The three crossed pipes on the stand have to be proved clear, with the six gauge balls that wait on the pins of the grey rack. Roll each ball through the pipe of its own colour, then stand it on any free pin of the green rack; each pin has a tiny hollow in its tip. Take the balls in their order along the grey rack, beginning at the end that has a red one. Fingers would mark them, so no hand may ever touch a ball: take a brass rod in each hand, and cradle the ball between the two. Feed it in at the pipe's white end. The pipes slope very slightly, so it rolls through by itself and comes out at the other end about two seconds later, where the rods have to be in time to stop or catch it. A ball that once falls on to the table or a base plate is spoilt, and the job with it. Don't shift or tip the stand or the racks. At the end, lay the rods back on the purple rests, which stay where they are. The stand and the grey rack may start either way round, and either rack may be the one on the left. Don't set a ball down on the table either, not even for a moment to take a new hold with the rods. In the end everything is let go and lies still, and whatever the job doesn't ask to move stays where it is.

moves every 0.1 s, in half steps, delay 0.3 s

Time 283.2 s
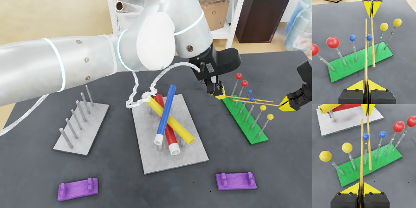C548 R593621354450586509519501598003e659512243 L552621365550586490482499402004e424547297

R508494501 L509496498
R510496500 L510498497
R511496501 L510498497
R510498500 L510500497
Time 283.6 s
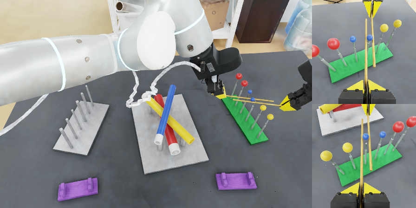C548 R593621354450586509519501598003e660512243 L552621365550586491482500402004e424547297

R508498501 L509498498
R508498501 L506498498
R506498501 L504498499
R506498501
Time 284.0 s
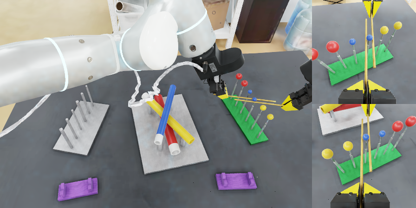C548 R594620353450586509518500598003e660512242 L553621365550586490482500402004e425547297

R506498501
R506498501
hold
hold
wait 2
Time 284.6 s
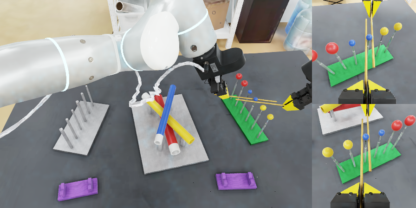C548 R595620353450586509519500598003e660512242 L554620365550586490482499402004e426547297

hold
hold
hold
hold
hold
R500502500 L500502500
L502504499
R500504500 L502504499
L499504498
L499504498
L497504500
L499504498
L499504498
L499504498
L499504498
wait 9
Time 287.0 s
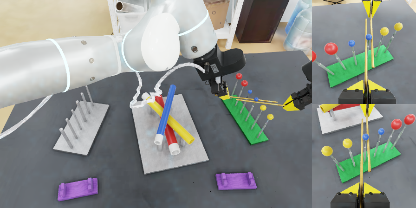C548 R596621353450586509519500598003e660512242 L554621365550586491482500402004e426547297

R500502500 L498500501
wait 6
R501502502 L498500501
hold
hold
hold
R500498500 L500502503
hold
hold
hold
hold
R500502497 L501502502
R502504496 L501504504
R501506492 L502504506
R501506492 L503502508
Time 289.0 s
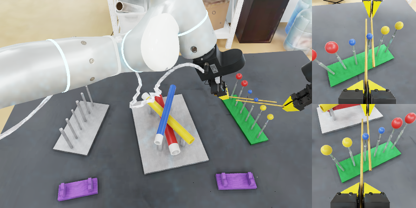C548 R596621353450586509519500598003e660512242 L554621365550586491482500402004e426547297

R498502491 L503500508
R496498495 L505498506
R497488500 L504486505
R498478504 L504474505
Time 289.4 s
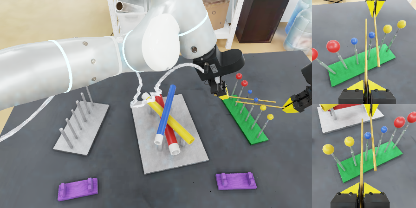C548 R595622352450586509519500598003e661512241 L554622366550586490482500402004e427548298

R498458504 L505454503
R499442506 L504438505
R499440506 L501436502
R498448504 L500444497
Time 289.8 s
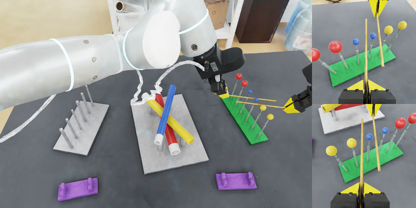C548 R595620352450586508519502598003e661512240 L554621366549586490482499402004e428548297

R495470497 L489468493
R493484491 L479486489
R487494477498496501498 L456496479497496500497
R482496471496494501498 L435500472497494500497
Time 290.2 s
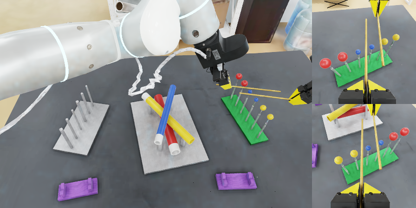C548 R595611352450586509519501598003e662511236 L554612367550586491482499402004e426543296

R483496475496494501498 L437500475
R483496475496494501498 L436500474497498502497
R483498472496494501498 L434498468496496501497
R482496474496494501498 L433498469496496501497
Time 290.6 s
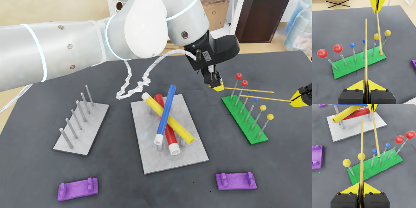C548 R593610348450586506517503598003e663511234 L546611363550586491485499401004e418539294

R481496472494494502498 L428500470496496501497
R482496471494494502498 L428498467496494501497
R485496474494496499498 L431496468496494501497
R482496474494496499498 L431496468
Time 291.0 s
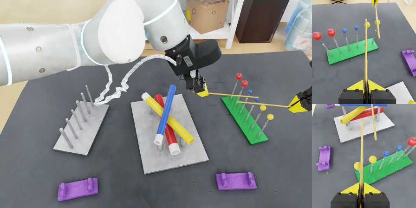C548 R591610343449586501514507599003e663511233 L534611358550586490487496401004e406535291

R481498472496494501498 L430496466496496501497
R482498474494494502498 L432498465496494501497
R483498472494494502498 L430498466496494501497
R483496475496494501498 L430498463496496501497
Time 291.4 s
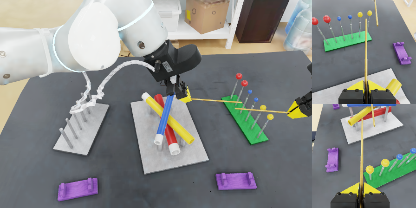C548 R588610338449586496511511599003e664511232 L521611352550586489490494401004e395531286

R483496475496494501498 L432498465496496501497
R482498474494494499498 L432496465496494498497
R483498475494496499498 L430498463496492498497
R481496476494496502498 L431500460496494501497
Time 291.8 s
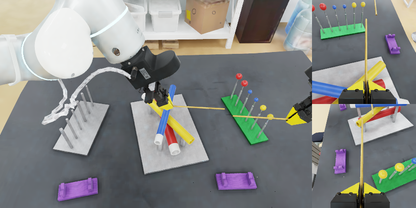C548 R585610333448585491508515599003e664511231 L508611346549586489493491401004e384527279

R482498474494496502498 L432498459496494501497
R483498475494496499498 L431496460496492501497
R482498474494496499498 L431498460496492501497
R481496476496496501498 L432498462496492501497
